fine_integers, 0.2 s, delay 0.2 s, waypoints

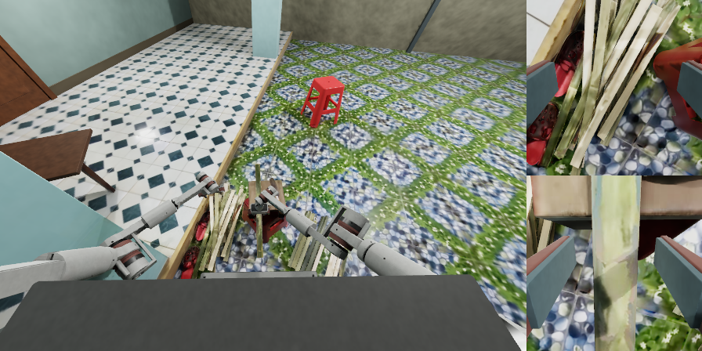R 588 1 384, 29 1 -96, 3 -100 0, 55. L 676 266 453, 31 7 -95, 26 -97 1, 78. Base. Camera 117 0 1354, 61 -2 -79, -2 -100 2
58787,116,38423,-31022,-415,-4621,5508,67574,26562,45320,-30430,-4013,-4958,7820,0,0,0

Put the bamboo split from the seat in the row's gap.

58787,116,37623,-31024,-381,-4618,5439,67599,26536,45310,-30436,-3957,-4967,7820,-1,0,-4
